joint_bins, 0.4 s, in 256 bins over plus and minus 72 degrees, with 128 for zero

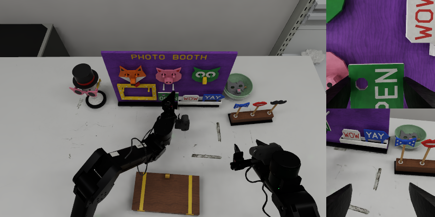R joints 10 47 51 -38 -3 -1, 268 -263 199, 84 16 -51, 18 -98 0, 72. L joints -44 120 72 51 -31 92, 484 -25 143, 97 -24 1, 1 -2 -100, 57. Camera 5 0 908, 49 1 -87, 1 -100 -1

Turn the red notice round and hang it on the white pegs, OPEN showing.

128 128 128 128 128 128 211 129 129 129 129 129 128 46
